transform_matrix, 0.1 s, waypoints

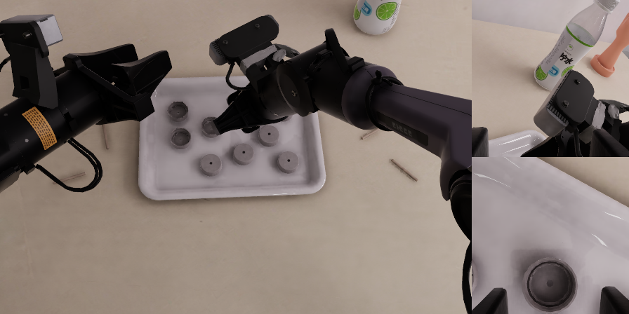R 391 -26 45, 35 25 -90, 58 -82 0, 43. L 336 101 221, 75 -60 -26, -45 -76 46, 51. Camera 6 -1 696, 42 -1 -91, 4 -100 3
right matrix: 0.736 0.577 0.355 0.391 0.518 -0.817 0.253 -0.026 0.436 -0.003 -0.900 0.045; gripper: 0.043
left matrix: 0.479 -0.451 0.753 0.336 0.231 -0.762 -0.604 0.101 0.847 0.464 -0.261 0.221; gripper: 0.051

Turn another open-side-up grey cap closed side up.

right matrix: 0.741 0.570 0.355 0.391 0.512 -0.821 0.252 -0.024 0.435 -0.005 -0.900 0.044; gripper: 0.044
left matrix: 0.471 -0.456 0.755 0.335 0.237 -0.759 -0.606 0.100 0.850 0.464 -0.249 0.228; gripper: 0.052
